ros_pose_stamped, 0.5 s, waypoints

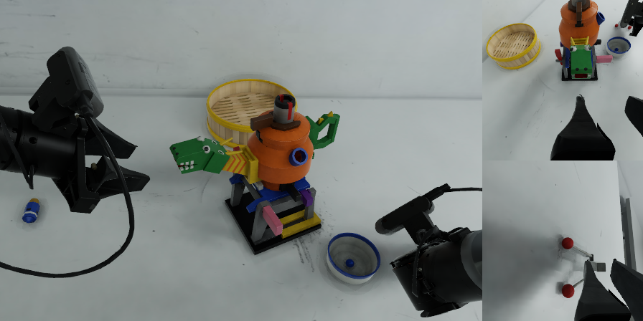R 328 -329 45, 54 -62 -57, 4 -65 76, 26. L 313 146 235, 43 -63 -65, -87 -47 -12, 50. Camera 14 19 515, 74 -1 -67, 0 -100 1
right_pose: {position: {x: 0.3278, y: -0.3292, z: 0.0450}, orientation: {x: 0.874, y: 0.136, z: 0.248, w: 0.395}}
right_gripper: {position: 0.0262}
left_pose: {position: {x: 0.3126, y: 0.1459, z: 0.2351}, orientation: {x: 0.765, y: -0.489, z: 0.385, w: 0.164}}
left_gripper: {position: 0.0497}

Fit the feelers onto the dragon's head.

right_pose: {position: {x: 0.3329, y: -0.3341, z: 0.0380}, orientation: {x: 0.879, y: 0.131, z: 0.246, w: 0.387}}
right_gripper: {position: 0.0256}
left_pose: {position: {x: 0.3126, y: 0.1461, z: 0.2349}, orientation: {x: 0.766, y: -0.488, z: 0.385, w: 0.164}}
left_gripper: {position: 0.0503}
